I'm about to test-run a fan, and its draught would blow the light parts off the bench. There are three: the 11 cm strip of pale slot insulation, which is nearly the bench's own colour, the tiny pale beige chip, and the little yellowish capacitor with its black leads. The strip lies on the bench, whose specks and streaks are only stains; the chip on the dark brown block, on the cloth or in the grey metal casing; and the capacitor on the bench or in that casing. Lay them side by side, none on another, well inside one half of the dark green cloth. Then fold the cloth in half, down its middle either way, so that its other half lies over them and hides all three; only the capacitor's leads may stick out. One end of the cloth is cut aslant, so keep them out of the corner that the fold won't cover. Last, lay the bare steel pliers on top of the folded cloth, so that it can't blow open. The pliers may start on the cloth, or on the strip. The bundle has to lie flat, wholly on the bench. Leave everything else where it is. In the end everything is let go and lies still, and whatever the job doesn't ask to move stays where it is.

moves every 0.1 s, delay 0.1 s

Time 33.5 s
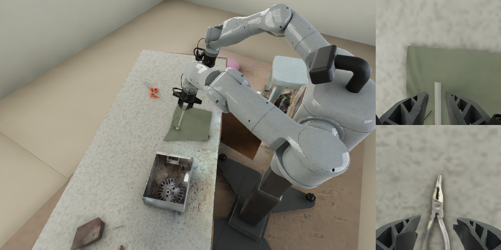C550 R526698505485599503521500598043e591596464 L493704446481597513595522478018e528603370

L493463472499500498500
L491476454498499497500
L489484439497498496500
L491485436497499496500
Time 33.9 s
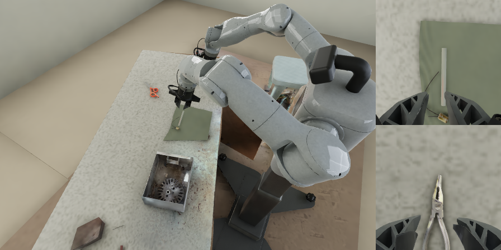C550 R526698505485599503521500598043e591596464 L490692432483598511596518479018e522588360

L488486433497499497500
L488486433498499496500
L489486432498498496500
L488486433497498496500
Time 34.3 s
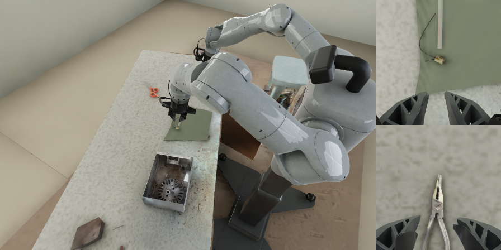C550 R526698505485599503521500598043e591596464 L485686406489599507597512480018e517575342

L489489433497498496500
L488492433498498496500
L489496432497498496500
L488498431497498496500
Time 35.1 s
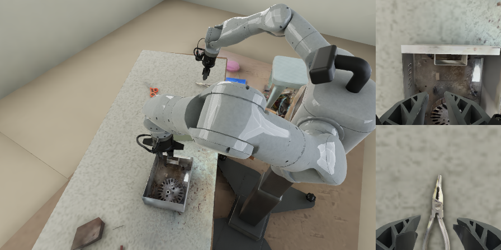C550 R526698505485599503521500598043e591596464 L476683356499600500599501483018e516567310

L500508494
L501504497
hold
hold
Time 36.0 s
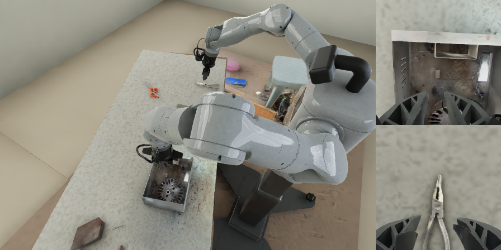C550 R526698505485599503521500598043e591596464 L475693353500600499599500485018e512573309

L502540500
L502533500e488525500
L501526500e491521499
L500517501
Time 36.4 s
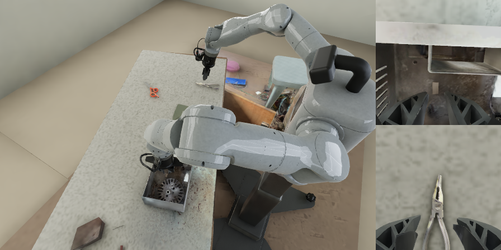C550 R526698505485599503521500598043e591596464 L475707353500600499599500485018e507582311

L500511501
L500505501
L500502501
hold
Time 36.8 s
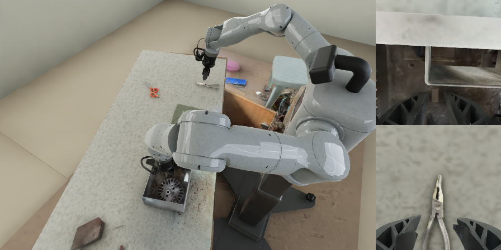C550 R526698505485599503521500598043e591596464 L476711353500600499599499485018e506585312

hold
L500501501500500501481
L500501501500500501481
L502501500500500499493
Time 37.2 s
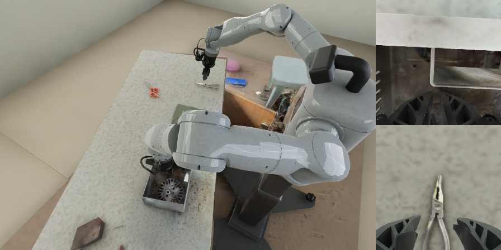C550 R526698505485599503521500598043e591596464 L475711353499600500599501485007e506585312

L502501500500500499494
L501490500500500500494
L501479500
L498460500
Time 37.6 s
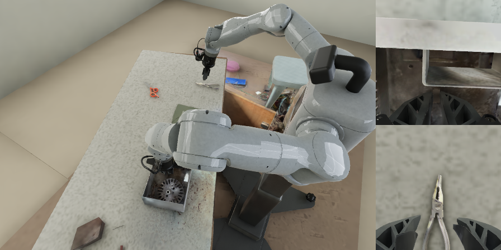C550 R526698505485599503521500598043e591596464 L476709353501600499599499485007e507583311

L497449500
L496447504
L498451508e515479486
L503470527501501502494e505492501
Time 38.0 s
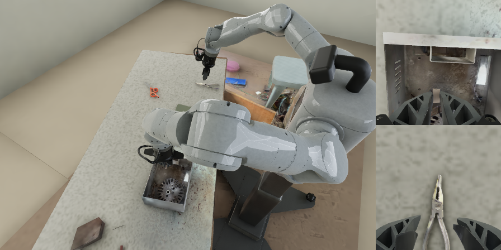C550 R526698505485599503521500598043e591596464 L476691354501600499599499485007e511574308

L508487547502502501494
L513499558501503500494
L512502563502503501494
L513506565502503501494
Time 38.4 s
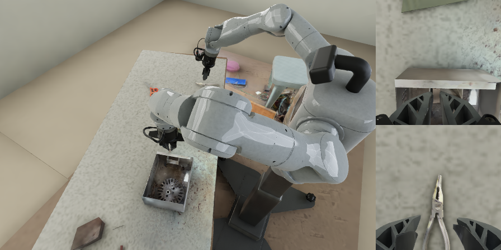C550 R526698505485599503521500598043e591596464 L481686372500600501599500483007e512574316

L513509564501503501494
L514514563
L514516563501502501494
L514518563
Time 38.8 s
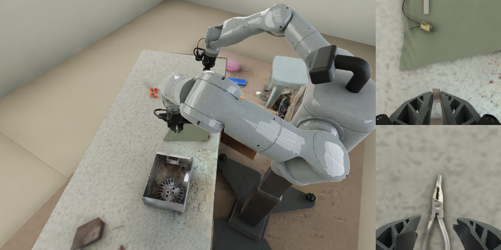C550 R526698505485599503521500598043e591596464 L487691398499600502598501480007e511581336

L514519562501502501494
L513524555
L510528548501501500494
L505529527e516526531
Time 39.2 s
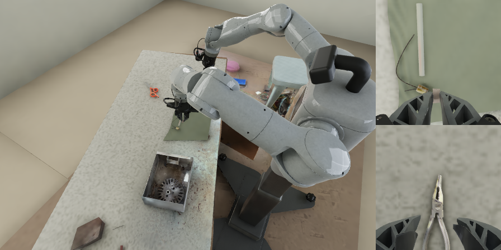C550 R526698505485599503521500598043e591596464 L493700421499600503597502477007e515593354

L500527510e511518519
L493519499
L495512500
L497505501
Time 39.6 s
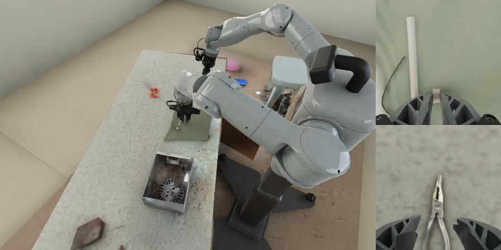C550 R526698505485599503521500598043e591596464 L495709426499600503597501477007e519600362

L497501501
L497499501
L497498501
L498498500
L498498500
L498499500
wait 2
L499499500500500500514
L499499500500500500512
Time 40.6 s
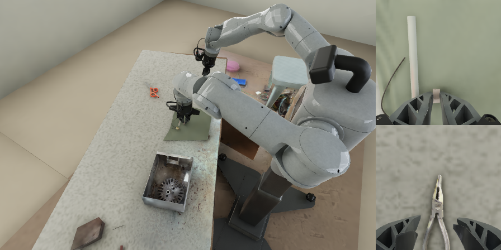C550 R526698505485599503521500598043e591596464 L494710426499600503597502477008e519601362

L499489501500500500509
L500480500
L508471499e507470499
L517467497e509464498
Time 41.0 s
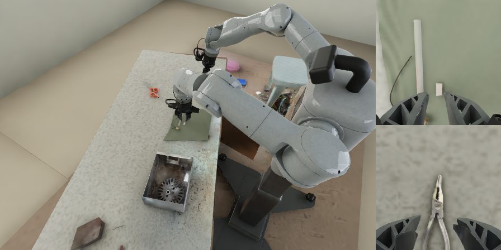C550 R526698505485599503521500598043e591596464 L494705426499600504597501477017e519597361

L534478493498501501510
L552491489498501500510
L566499487497502498506
L563499487497501498500
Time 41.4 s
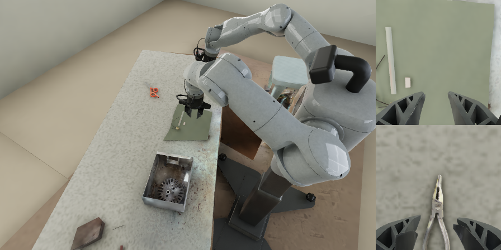C550 R526698505485599503521500598043e591596464 L509698423499600502597502477027e522585360

L548500491
L534500493e513488506
L516500496e510491505
L504500497
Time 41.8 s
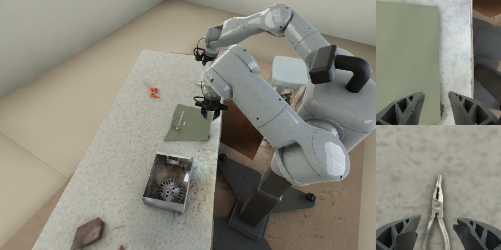C550 R526698505485599503521500598043e591596464 L526698420501600500597499477027e525580360

hold
hold
hold
L500512499
L500524499
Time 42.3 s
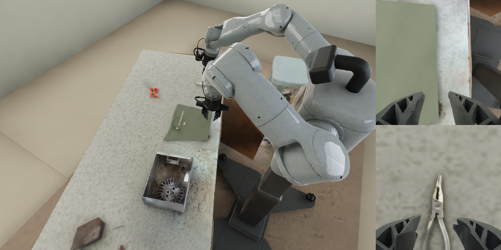C550 R526698505485599503521500598043e591596464 L527698420500600500597500477027e526580361

L501531498
L500531498499501500500
L500522499
L501514500
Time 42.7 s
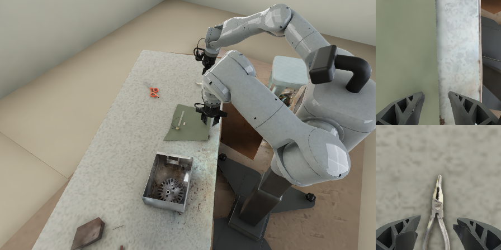C550 R526698505485599503521500598043e591596464 L526709419500600500597500476027e525587364

L500506501
L500503500
hold
hold
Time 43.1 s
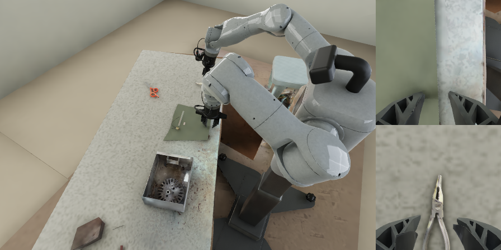C550 R526698505485599503521500598043e591596464 L526711419500600500597500476027e525589365

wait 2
R499512499 L500500500500500500472
R499524499500502500500 L500500500500500500472
R501532498 L501500499500500500486
R501532498500502499500 L501501499500500500491
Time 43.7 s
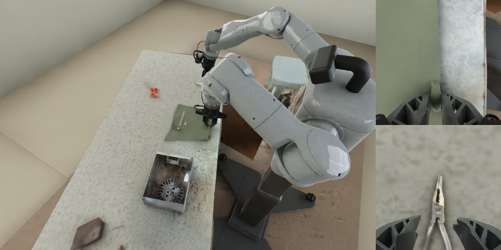C550 R525704504485599503523500597043e590599464 L526711420500600500597500476009e525589365

R501523499 L499490500500500500491
R500514499 L496479500500500500491
R499506501 L488467504
R499502500 L483462506
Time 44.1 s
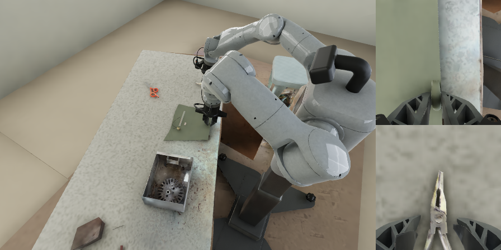C550 R526711504486599504524500597043e588604464 L525707419500600499597500476009e525586363

L479465507
L477469508
L472473509
L467475510
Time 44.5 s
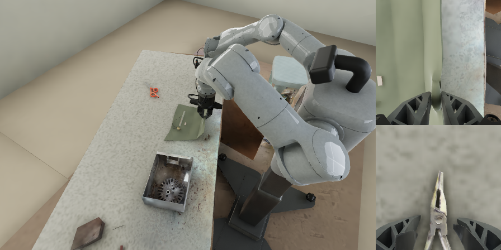C550 R526712504486599503524500597043e588605464 L518694421500600499597499475009e526580360

L462480510e504500504
L459484511e504505507
Re495497497 L462491510
Re495496497 L468497509
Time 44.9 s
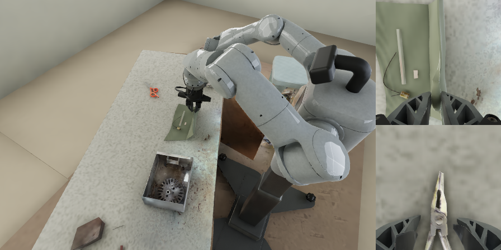C550 R525712504485599503524501597043e587605463 L504687425500600499597500475009e526581361

R501499502 L484500506
L494500503
L500499501
hold
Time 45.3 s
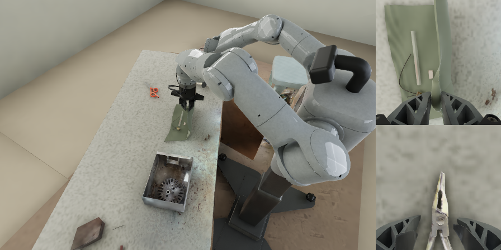C550 R525712504486599503524500597043e586604463 L498687426500600500597500476009e526584363

hold
hold
hold
hold
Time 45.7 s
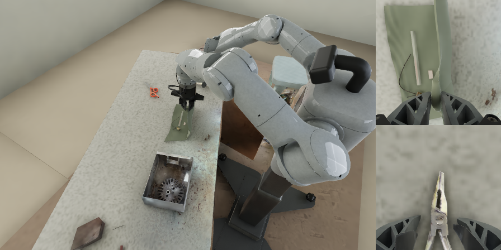C550 R525712504486599503524500597043e586604463 L498687426500600500597500476009e526584363

hold
hold
hold
hold
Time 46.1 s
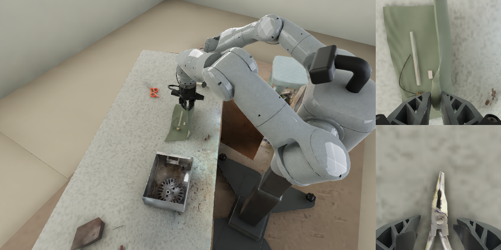C550 R525712504486599503524500597043e586604463 L498687426500600500597500476009e526584363

hold
R500500500500500500465 L490503502
R500500500500500500465 L481507503
R500500500500500500478 L471514504500500503491
R500500500500500500490 L468520504501500505491
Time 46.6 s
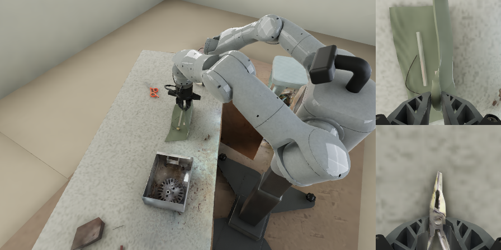C550 R525712504486599503524500597019e586604463 L493688428499600500597501475009e525588364

R500500500500500500490 L473526503502500507491
R500500500500500500490 L476529503502499510491
L482530502501499508491
L486531501501500506491
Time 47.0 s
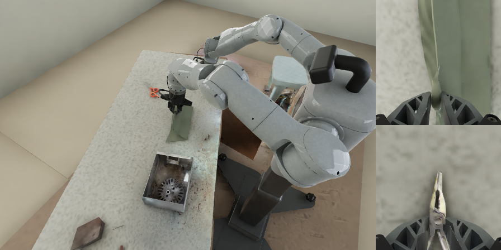C550 R525712504486599503524500597019e586604463 L481698429487599503596513476009e524596366

L490527501501500505491
L494522500501500504491
L498512500
L501505499
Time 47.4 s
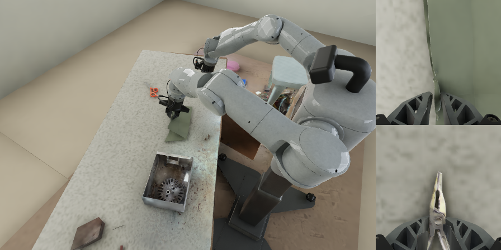C550 R525712504486599503524500597019e586604463 L477707430480598505595520476009e523603367

L501502499
hold
hold
R500489500 L500501500499500500515
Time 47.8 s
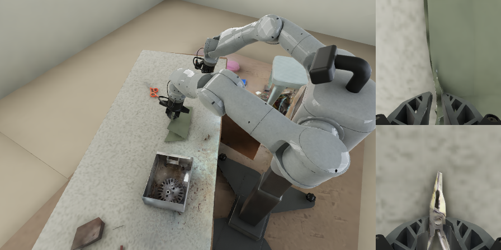C550 R525712504486599503524500597019e586603463 L477707430480598505595520476009e523603367

R500478500 L500501500499500500515
R497464497500497501490 L500488500500500500512
R495457493500495501490 L499476500
R488470479500487501490 L496461494501500499500
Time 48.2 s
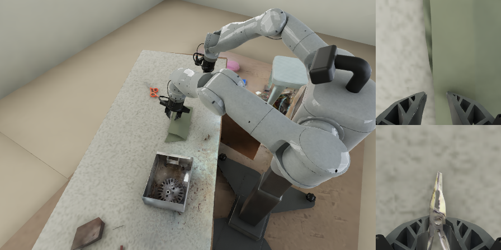C550 R525703503486599503521501598019e588598463 L478705430481598505595520476023e523601366

R482486467501479500490 L495455487502501498500
R481497457500475499490 L487463467507503496500
R480498456500475500490 L484476449510504493500
R480498458500475500490e491496492 L481484434510503491500
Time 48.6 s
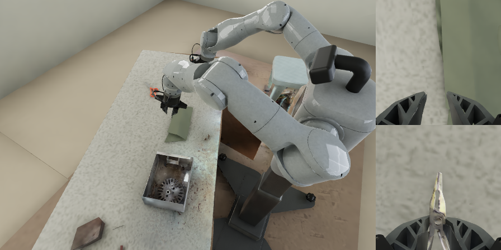C550 R518697490485599499492500600019e586591459 L474691421486598513595517474023e519586354

R480499457500474500490e490499492 L482485434510504490500e477482427
R477499455499475501490 L481486432510504490500e480492426
R480501454499475500490 L481486435512504490500
R480501455500474499490 L481486437511504490500
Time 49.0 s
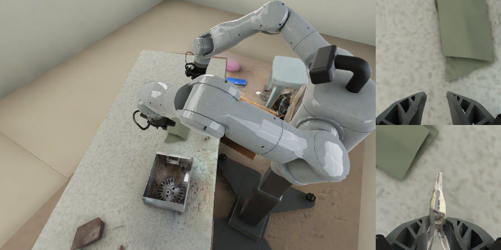C550 R510696473486599493457500590019e581590455 L467685394501596528595508469023e510579327

R480501456500474499490 L479487436509503490500
R479500457500475500490e484507487 L481489452507502494500
R480500458500475500490e485509488 L485492466504501497500e498510473
R478500454499475501490 L493496484e499507486
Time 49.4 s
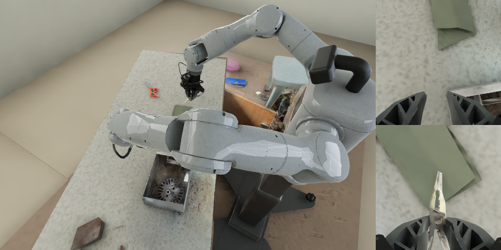C550 R502696456490599490427500568019e573590448 L461681373514591539594501465023e508581309

R478501455499475500490 L496498496
R479500457500475500490
R479501458500475500490
R482507462500478500490e483519481
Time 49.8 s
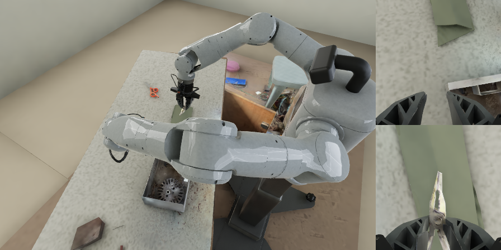C550 R494696438495599486407501537019e566594440 L459680371515590541594500465023e507583305

R484513467500481501490e485524483
R491521478499489500490
R496526490500496500490
R500522499
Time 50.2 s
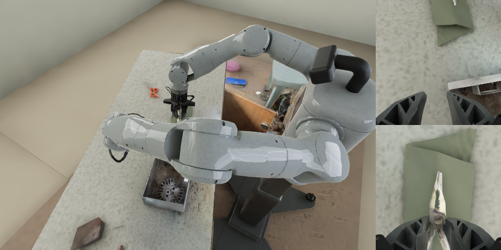C550 R488702427498599485401500516019e560601434 L459680371515590540594500465023e507583306

R501516500
R500507500
R500503500
hold
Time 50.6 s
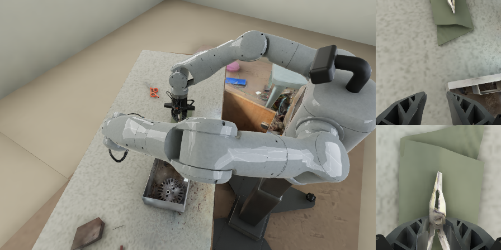C550 R489707427498599485401500516019e559605433 L459680371515590540594500465023e507583306

hold
R500500500500500500515
R500500500500500500515
R500500500500500500511
